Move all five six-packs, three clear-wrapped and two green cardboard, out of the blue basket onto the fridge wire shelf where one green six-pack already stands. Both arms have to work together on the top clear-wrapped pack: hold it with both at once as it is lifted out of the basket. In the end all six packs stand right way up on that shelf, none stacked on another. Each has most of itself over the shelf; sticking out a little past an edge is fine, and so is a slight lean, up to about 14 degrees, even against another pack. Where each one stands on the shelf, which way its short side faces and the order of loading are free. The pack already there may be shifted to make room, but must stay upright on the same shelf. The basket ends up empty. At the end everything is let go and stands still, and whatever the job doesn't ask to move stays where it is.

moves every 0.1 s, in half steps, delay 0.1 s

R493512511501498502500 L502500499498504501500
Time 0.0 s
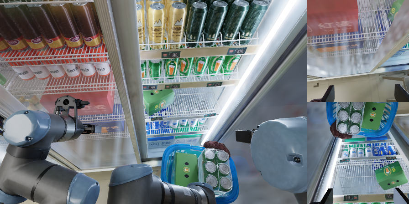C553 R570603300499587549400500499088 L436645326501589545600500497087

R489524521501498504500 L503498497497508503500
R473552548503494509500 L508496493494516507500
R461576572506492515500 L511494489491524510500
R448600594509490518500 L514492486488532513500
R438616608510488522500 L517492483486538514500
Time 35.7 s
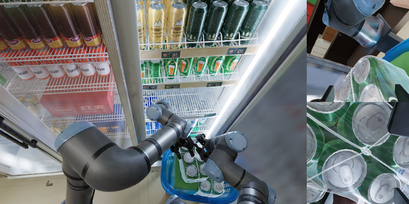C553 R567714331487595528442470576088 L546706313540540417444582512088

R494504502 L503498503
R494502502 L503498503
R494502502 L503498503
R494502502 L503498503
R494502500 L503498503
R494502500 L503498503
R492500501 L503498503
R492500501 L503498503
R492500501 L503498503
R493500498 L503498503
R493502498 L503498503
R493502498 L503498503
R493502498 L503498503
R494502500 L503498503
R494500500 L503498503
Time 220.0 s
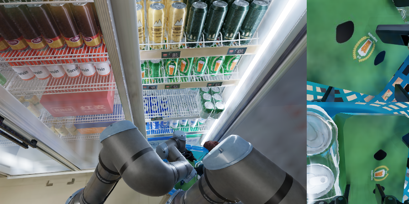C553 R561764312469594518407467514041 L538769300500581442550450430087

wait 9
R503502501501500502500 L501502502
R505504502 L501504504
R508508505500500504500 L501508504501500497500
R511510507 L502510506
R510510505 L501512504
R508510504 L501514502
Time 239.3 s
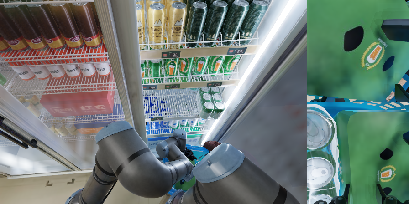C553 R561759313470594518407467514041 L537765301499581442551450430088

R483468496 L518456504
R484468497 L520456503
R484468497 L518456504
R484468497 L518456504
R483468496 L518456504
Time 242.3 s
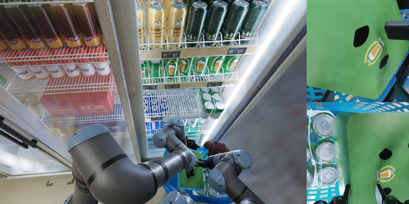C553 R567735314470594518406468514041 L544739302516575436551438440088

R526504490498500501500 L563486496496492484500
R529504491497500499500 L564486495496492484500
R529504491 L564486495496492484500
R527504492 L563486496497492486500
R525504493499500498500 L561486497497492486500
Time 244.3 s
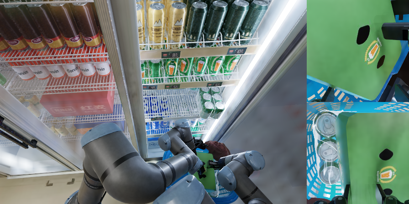C553 R583736312476596517405473514041 L560739301527571435550432446088

R494508496 L522494496
R494508496501500502500 L522494496
R492508496 L520494497
R492508496 L520494497
R492510496 L518496496
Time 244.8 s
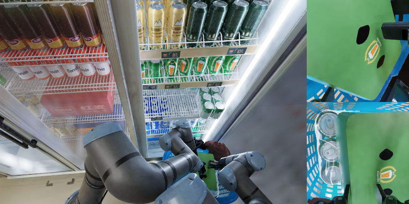C553 R584736312476596517405474514041 L562740301527571435550432446088

R491510499 L516496496
R491512499 L514496497
R490512497 L514498497
R490510497 L511498496
R490510497 L509498497
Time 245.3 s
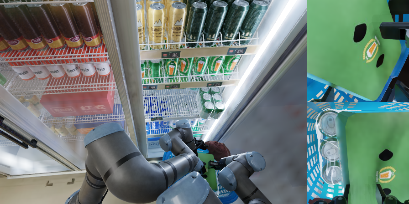C553 R585737312477596517405474514041 L562740301528571436549432446088

R490510497 L509498495
R488510496 L509498495
R488508496 L509498497
R485506495 L509500497
R485506495 L509500497
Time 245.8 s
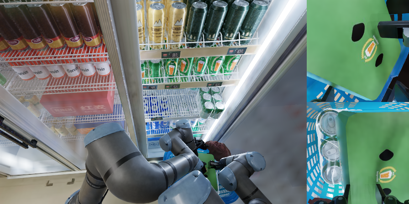C553 R585738312477596517404474514041 L563740301528571436549432446088

R485506495 L509500497
R485506495 L509500497
R500500500500500500500 L500500500500500500500
hold
R506494500 L492496501
R514486497 L483490500
R514484497 L481490501
R514486497 L483490500
R508490499 L489494498
R504494499 L491498499
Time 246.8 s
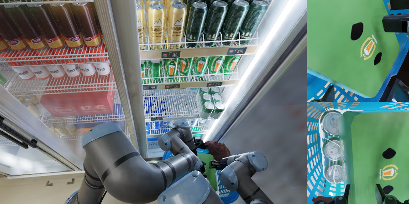C553 R586736312477596517405474514041 L561739301529571436549431446087

R502496499 L495500498
L497500499
hold
hold
hold
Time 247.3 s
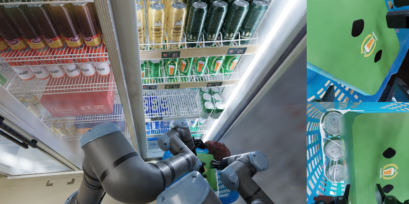C553 R587736312477596517404474514041 L560739301528571436549432446087

hold
R502502499 L500500500
L498500501
R506502500 L496502500
R508502499 L492502501
R511502500500504500500 L486500503
R512500504500508500500 L483500506499498498500
R511502511503520503540 L479500512499492496500
R510504515504534505540 L475502518500486496500
R504512522506548511540 L478504521499480492500
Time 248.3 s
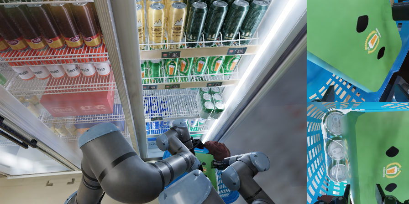C553 R588736312477596518405474518041 L558739302529571436549431447087

R498520524507562514540 L481506524498476490500
R496528525510570520538 L492508524500474487500
R494532524509576524523 L502512523499474485500
R493538522509576529508 L516514515499474485500
R492540518510574533507 L526518507499474485500
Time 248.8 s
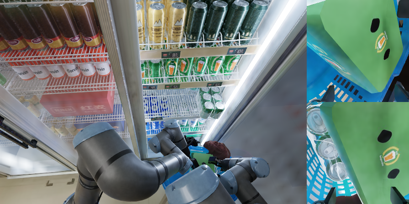C553 R589739316477593529417466545082 L556740305540569440551429453087

R491538516508564533500 L532518501500478487500
R490536512507554531500 L537518495500482489500
R490526508505538524500 L530514495502488493500
R489518506504524516500 L525510493500492496500
R489512504502514510500 L519508495
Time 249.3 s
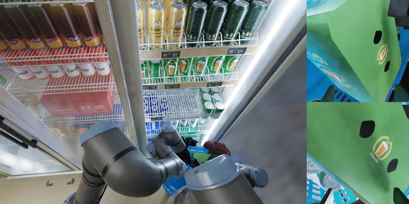C553 R588744318474588540441453566087 L561742306551566445552425458087

R488508502501506504500 L515506494
R490504502 L511504496
R492502501 L507504497
R492502501 L506502498
R494502500 L504502499
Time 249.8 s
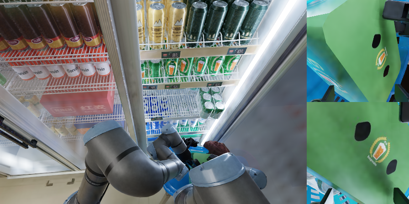C553 R587745318474587542445451568087 L563743305552566446552425459087

R494500500 L504502499
R496500501
hold
hold
hold
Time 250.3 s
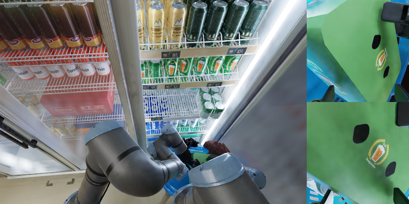C553 R586745319474587542445451567087 L563743305552566446552425459087

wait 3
R500500500
R499500498 L503500501
R497500499
R495500498 L504500500
R493500498 L507500502
R492500496 L507500502
R492500496 L507500502
R490500497 L507500502
R490502497 L509500501
R489502498 L509500501
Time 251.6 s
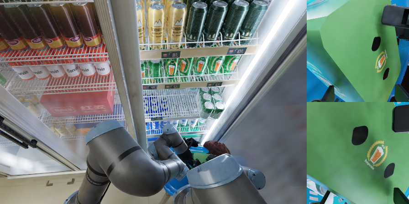C553 R586745318474587542445451567088 L564743305552566446552425459088

R488502496 L509500501
R488502496 L509498501
R486500497 L508496499
R486498497501500504500 L508494499
R486496497502498506500 L508492499
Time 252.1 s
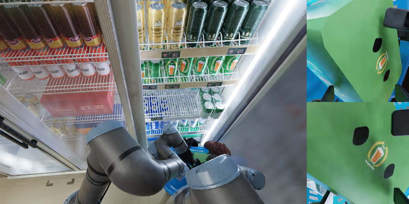C553 R586745318475587542444451567088 L564744306552566446553425459088

R483494496504498505500 L508488499500500496500
R484490497507496506500 L508484499
R482486498507496506500 L508478499498498494500
R482484496505496507500 L506472500498498494500
R480482497503496507500 L506466498496496495500
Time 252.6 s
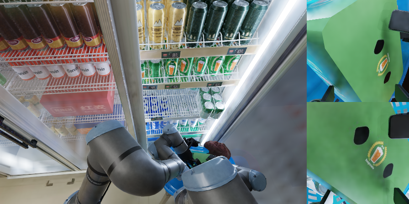C553 R585743318474586544444450566088 L564744306552566446553425460088

R477480496501496508500 L504462499493496494500
R475480496497496510500 L501460497492494495500
R471478496496498512500 L499458496490492495500
R469478497492498514500 L497456497488490496500
R466478495488498513500 L494456496488490496500
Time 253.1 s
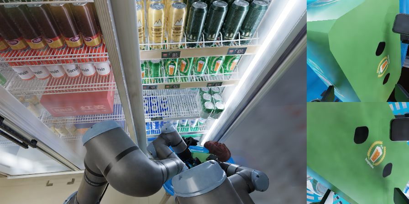C553 R584740317471585543444448565088 L563740305554564445554424464088

R466478494486498514500 L494454496486488497500
R464478494486498514500 L492454496486488497500
R464476494486498514500 L494452496486488497500
R464474496488498513500 L494450496488488496500
R464470496490498512500 L494446496490488497500
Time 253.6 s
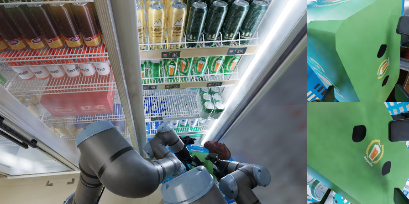C553 R581736317467586538446450567088 L561736305557560444556422473088

R465468498492496512500 L495444498492488496500
R466462500493496511500 L497440499494488496500
R466460500495494510500 L497438499496488495500
R467456502499494509500 L498434501498488494500
R467452504501494508500 L498432501500488494500
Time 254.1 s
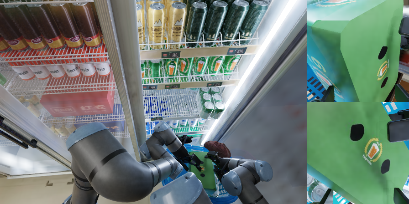C553 R579730317463587534446450568088 L559730305560558446559421481088

R469448507503492507500 L500430504500488494500
R468444512505492507500 L501426508500488494500
R470440517505492507500 L503424514500488494500
R470436522507492506500 L503420518500488494500
R472432528508492505500 L505418524500488496500
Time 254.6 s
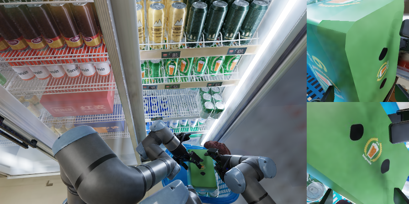C553 R577722318461586534444449565088 L557722306564558450559421485088

R471430532508492505500 L506416528500486496500
R472434534508492505500 L507420530501488497500
R475436535510492505500 L507422531501488497500
R475446531508494505500 L509430529501490497500
R476452528508494505500 L507438525501492497500
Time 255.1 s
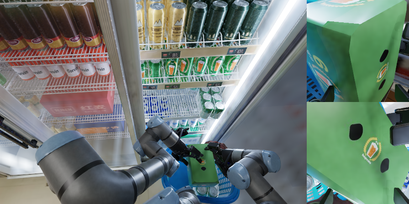C553 R575712323459584536442446561088 L556712310568557454560421490088

R478464521507496506500 L510448520501494497500
R481472518504496505500 L510456515500496496500
R483482511502498506500 L510466509
R486490507 L508472505
R487496505 L507476502
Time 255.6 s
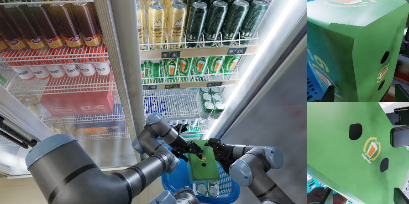C553 R574707326458583538441444558088 L556707313569558456561421492088

R488500502 L508478499
R488502502 L507480497
R488502502 L507482497
R489502500 L507482497
R489502500 L507484497
R489502500 L507484497
R489502500 L507484497
R489502500 L507484497
R489502500 L506484498
R489502500 L506484498
R489502500 L506484498
R489502500 L506484498
R489502500 L506486498
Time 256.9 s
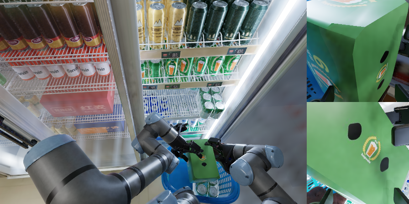C553 R574706326458582538441443558088 L556706313569557456561421493088

R489502500 L506486498
R489502500 L506486498
R489502500 L506486498
R489502500 L506486498
R487502500 L507486497
R487502500 L507486497
R487502500 L508486499
R487502500 L508486499
R488498502501498504500 L509484501501500497500
R486496503 L508480504
R486488509505498502500 L510474509501496497500
R486482514507498502500 L509468514502496499500
R484472521510498503500 L508460522500492500500
R483464528511496502500 L509452529500490500500
R484456536515496501500 L510444537501488502500
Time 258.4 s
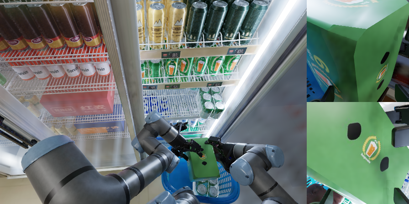C553 R574704328458581540440442555088 L556704314570558458562422494088

R481448541517494500500 L510438545500484504500
R482440549521494499500 L511432553500482506500
R482434556523494498500 L512426560500478506500
R482438556523496498500 L514430561501478508500
R484442555520498497500 L513434559503478507500
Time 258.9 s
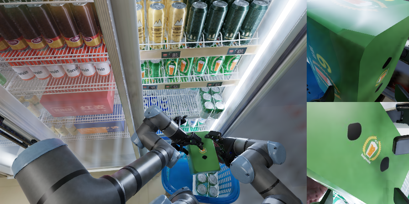C553 R573696335459578547438438548088 L556697321571560463565424501088

R485452551516500498500 L514442555507480508500
R485458546514502497500 L513448551509480507500
R484466544510502498500 L510454545514482508500
R486472542506504498500 L512458543517484506500
R486478537504504499500 L512464538522486507500
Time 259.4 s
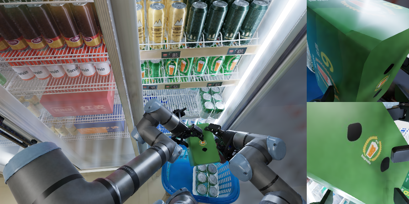C553 R573689342461575553436436543088 L556691329570566473569428507088

R487482535501506497500 L513468534526488505500
R486486531 L511472530529490504500
R485490529499506498500 L510474526531490503500
R484494525 L510476522533492503500
R483496523499506498500 L509480518533494503500
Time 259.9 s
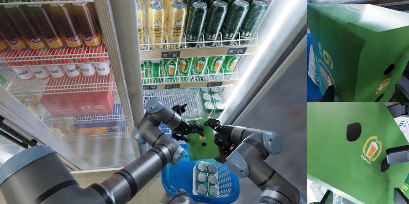C553 R572686347465576555436438544088 L557689334568572486573431503088

R482498521 L508482516535494502500
R484498519499506498500 L507484514535496502500
R483500517 L507486514534496500500
R482502515500504500500 L507486512534496500500
R482504515500504500500 L507486512535496498500
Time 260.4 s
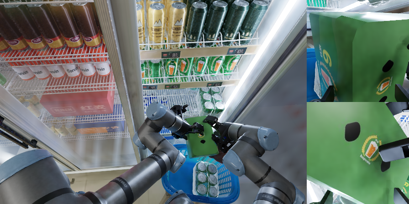C553 R572685350469576556436439546088 L556689337566575501575434495088

R480504516498506501500 L507488512535496498500
R480506516 L507488512535496498500
R480506516498506501500 L507488512535496498500
R480506516 L507488512533496496500
R478506515498504501500 L505488513533496496500
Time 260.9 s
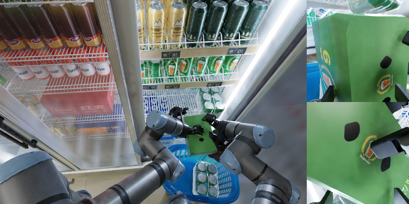C553 R571685353472577557436440549088 L555690340565575516576437486088

R478508515 L505486513532494494500
R476508515498504501500 L504486516530494495500
R477508517 L504486516530494493500
R477508517496504501500 L504486516527494492500
R477508517 L504486516524492491500
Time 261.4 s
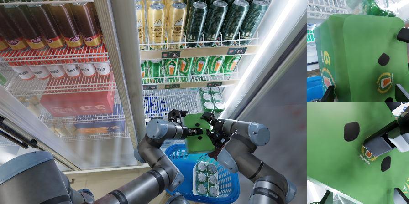C553 R570685355474578557437442551088 L554691343564571529577439480088

R475508520 L503486518524492491500
R474506522499502503500 L503486518522492490500
R473506525 L501486521520492490500
R473504529 L498486529517492489500
R470504535 L497484533515490490500
